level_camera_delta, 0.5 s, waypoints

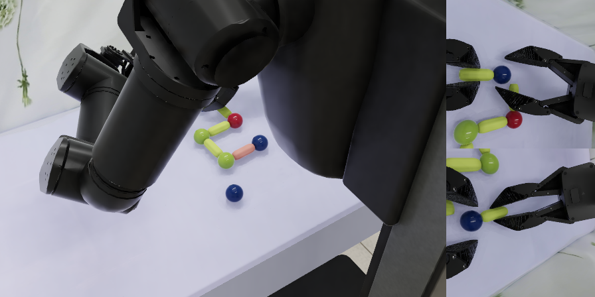R -47 797 956, -66 73 -20, -29 0 96, 52. L -87 805 925, 57 72 40, 57 0 -82, 18. Camera 823, 0 70 71, 100 0 0

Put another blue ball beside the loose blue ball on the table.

R499507497499500500483 L500500500499501500490
